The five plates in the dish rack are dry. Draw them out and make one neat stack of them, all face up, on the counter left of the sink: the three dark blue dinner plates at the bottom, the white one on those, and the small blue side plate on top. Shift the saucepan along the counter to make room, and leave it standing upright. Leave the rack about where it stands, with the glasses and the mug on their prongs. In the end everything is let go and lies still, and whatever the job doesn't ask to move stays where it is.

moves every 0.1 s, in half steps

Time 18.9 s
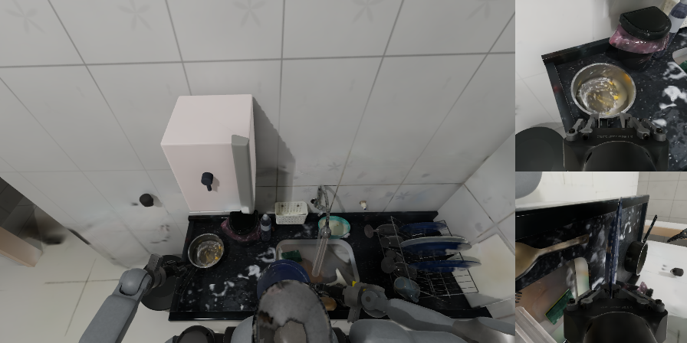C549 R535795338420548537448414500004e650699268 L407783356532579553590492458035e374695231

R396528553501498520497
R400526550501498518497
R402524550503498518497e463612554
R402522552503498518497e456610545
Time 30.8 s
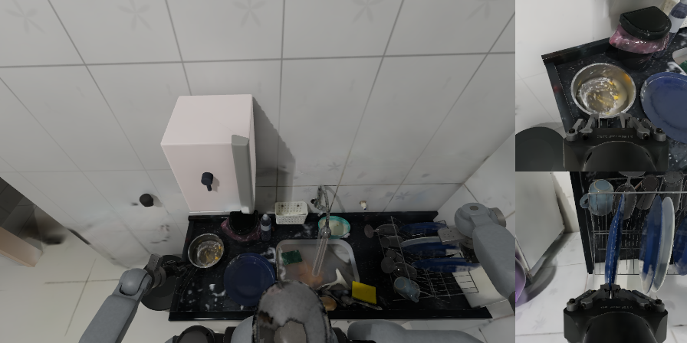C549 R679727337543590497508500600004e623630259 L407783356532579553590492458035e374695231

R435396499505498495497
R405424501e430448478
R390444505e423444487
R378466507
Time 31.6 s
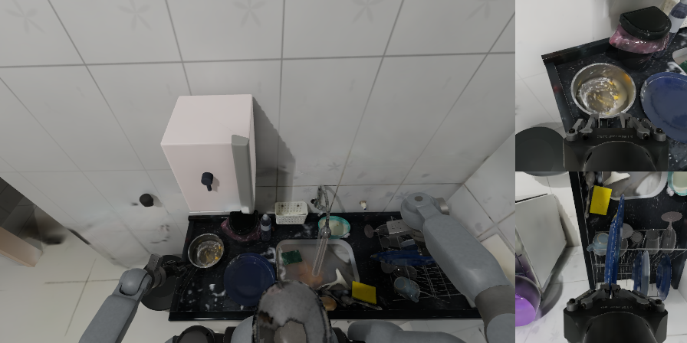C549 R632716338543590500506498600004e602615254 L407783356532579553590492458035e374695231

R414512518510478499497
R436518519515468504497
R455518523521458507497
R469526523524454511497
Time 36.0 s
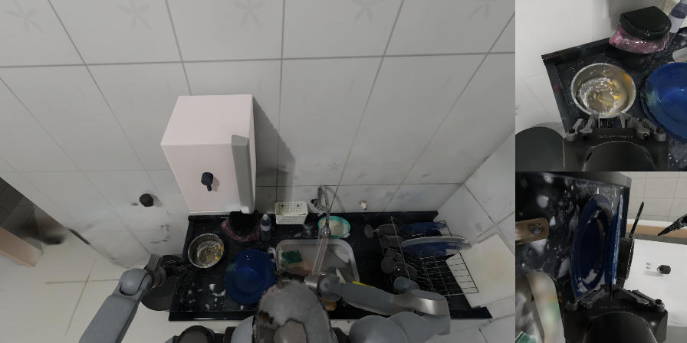C549 R499808355412531536467406499004e634735295 L407783356532579553590492458035e374695231

R498496500
hold
hold
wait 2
R498514500503498504497
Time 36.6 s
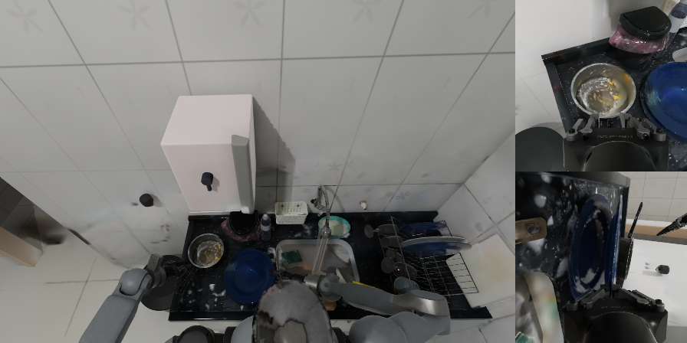C549 R498807355411529536468405498004e634735295 L407783356532579553590492458035e374695231

R496526503505498505497
R500536502502500500509
R504536499
R502524500497500494514
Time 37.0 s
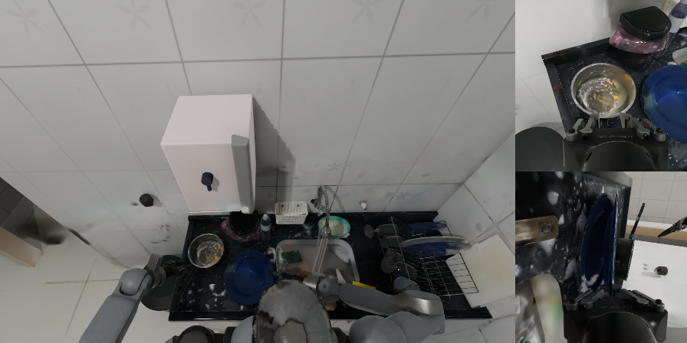C549 R498812356411528535469405497007e632738296 L407783356532579553590492458035e374695231

R502518500497500490511
R504514499494500485518
R504512497491500479511
R508510497488500469507
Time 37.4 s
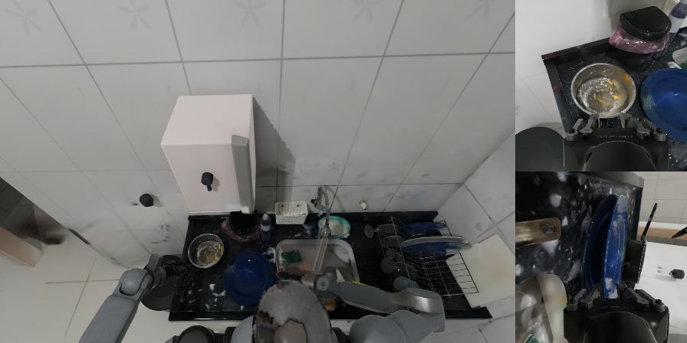C549 R498815356415541534457410502026e632736298 L407783356532579553590492458035e374695231

R508510497486500462500
R510502497487498465500
R510498497490498469500
R522500495495500480500e504494497
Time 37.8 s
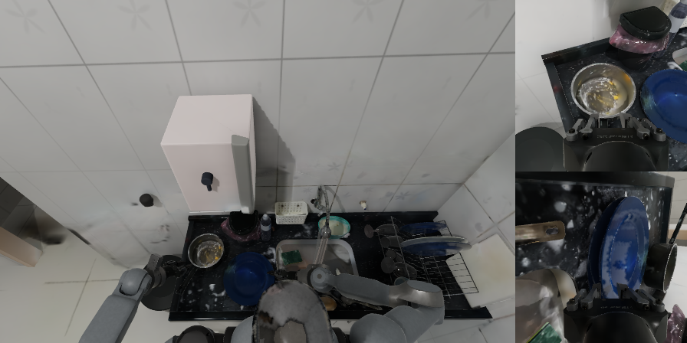C549 R500815355427562529437423509027e633733302 L407783356532579553590492458035e374695231

R529498488499500494500e515492478
R544510482
R544510484
R533510487
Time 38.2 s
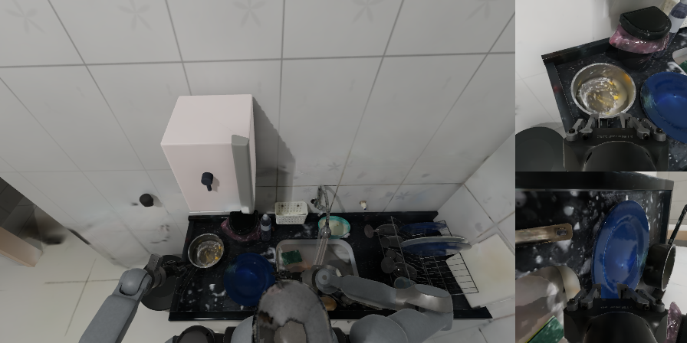C549 R506814353427562529437423509027e636730298 L407783356532579553590492458035e374695231

R527516488
R519516491
R513516494
R511514494
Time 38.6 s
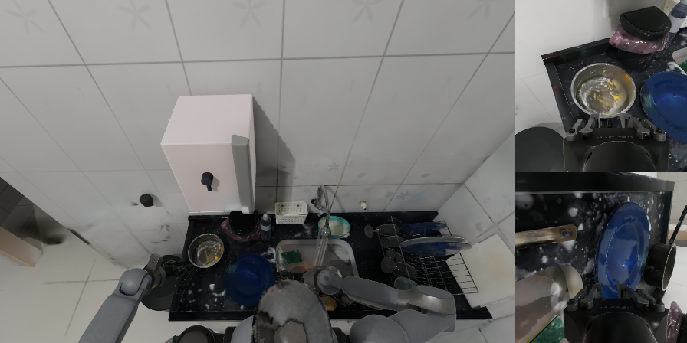C549 R507814352427562529437423509027e637729297 L407783356532579553590492458035e374695231

R511514494
R511516494
R510512497
R508508499
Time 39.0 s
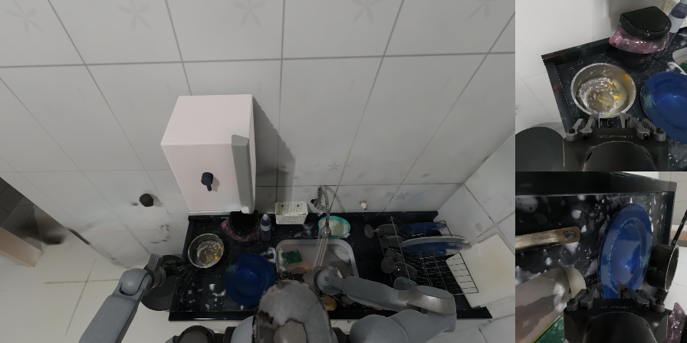C549 R508815352428563529436424509027e637729297 L407783356532579553590492458035e374695231

R506506501
R504504499
hold
hold
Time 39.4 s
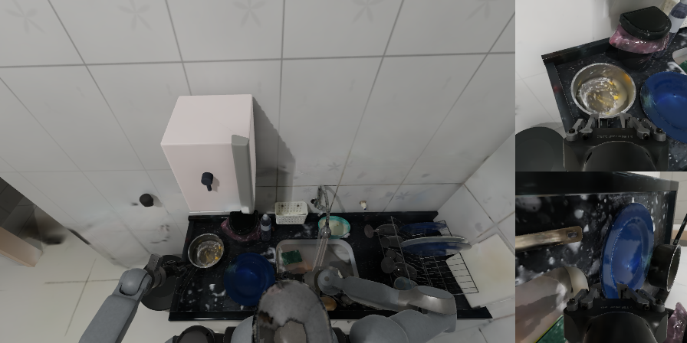C549 R508816352429564529436424510027e638728296 L407783356532579553590492458035e374695231

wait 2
R516488498498504498500
R532476496496506499500
R564446495496514499500
R592426493493520497500
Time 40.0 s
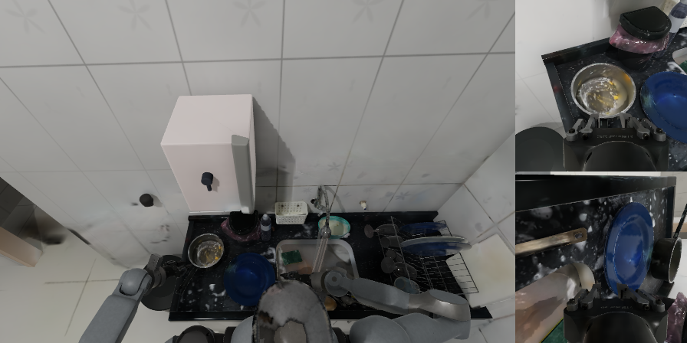C549 R519810350432567531435426518027e642721289 L407783356532579553590492458035e374695231

R608418493493522497500
R612416494495522497500
R617418498495524495500
R615420498493524493500
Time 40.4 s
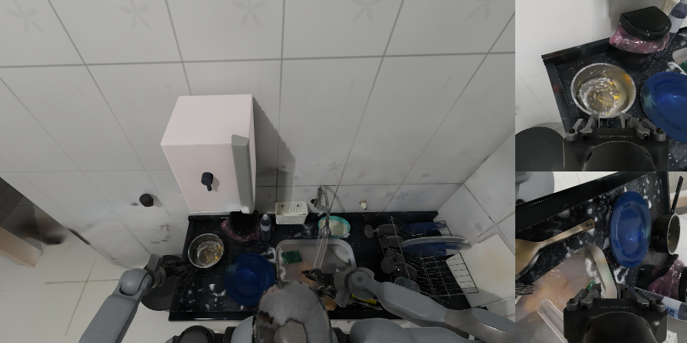C549 R543795348441571537438430534027e650699270 L407783356532579553590492458035e374695231

R617422500493524491500
R618422504495524491500
R620422503494526489500
R620424503494526487500e468398418
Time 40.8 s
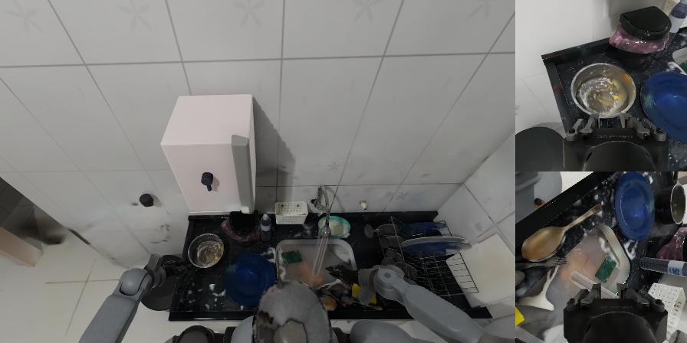C549 R568780347453578542441437551027e647680250 L407783356532579553590492458035e374695231

R618422506494526485500e462402429
R621426499492526483500
R620422503494526483500
R625420511493528481500
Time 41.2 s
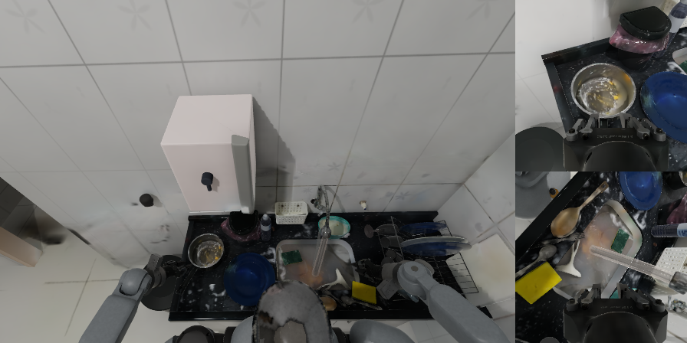C549 R592766346471586543446449567027e640664237 L407783356532579553590492458035e374695231

R623420515493528479500
R622418517493528479500e475458483
R620416521491532477500e482460503
R624420521488534475500
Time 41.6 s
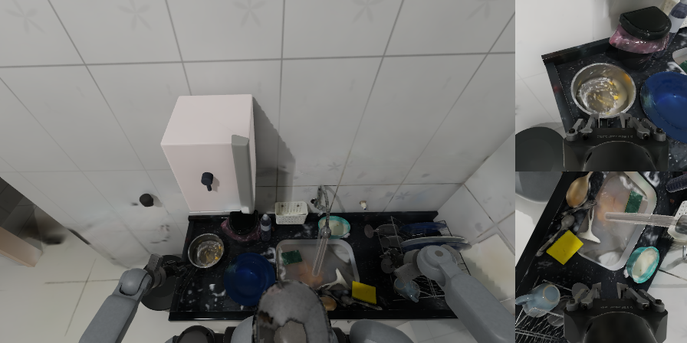C549 R618750348495592538456463582027e636657234 L407783356532579553590492458035e374695231

R618420524487534478500
R620420523485536478500
R617426528487538478500
R620432532486538476500e497448579
